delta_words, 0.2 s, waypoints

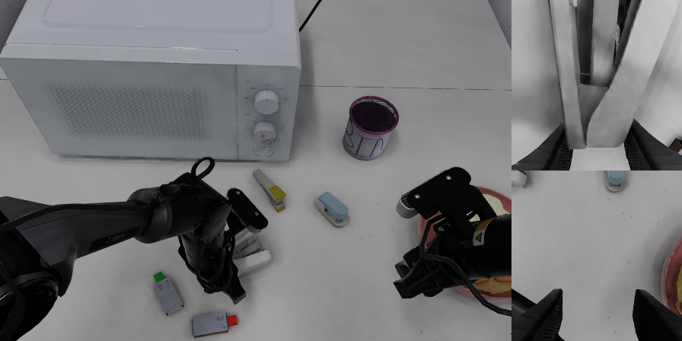R 224 531 225, -18 94 29, 86 1 51, 50. L -58 690 264, 1 100 -1, 62 -1 -78, 37. Camera 708, 2 83 56, 100 -2 0

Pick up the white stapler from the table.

R left 9 down 1 away 5 tipaway 4 ccw 6 tipright 2 open 1 L up 10 tipaway 0 close 12
